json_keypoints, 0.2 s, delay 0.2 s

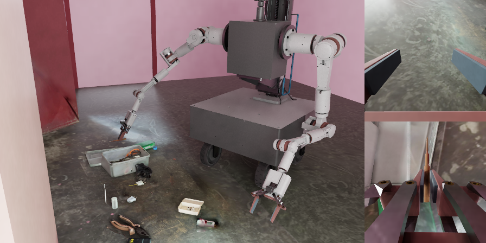R 387 -798 87, 47 -18 -86, -36 -93 0, 9. L 639 401 175, 73 1 -69, 4 -100 3, 78. Base. Camera 1631 893 955, -70 -63 -34, -67 74 0
{"right": {"points": [330.4, -775.9, 190.8, 391.9, -784.0, 87.0, 381.4, -811.4, 87.1]}, "left": {"points": [552.0, 400.2, 257.5, 641.4, 352.2, 176.9, 637.3, 449.9, 173.5]}, "base": [0.0, 0.0, 0.000]}

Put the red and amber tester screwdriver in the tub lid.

{"right": {"points": [330.2, -775.8, 190.5, 390.1, -788.0, 86.7, 383.0, -806.7, 86.8]}, "left": {"points": [552.1, 400.2, 257.5, 641.6, 352.1, 177.1, 637.5, 449.8, 173.6]}, "base": [19.9, 4.3, 0.035]}
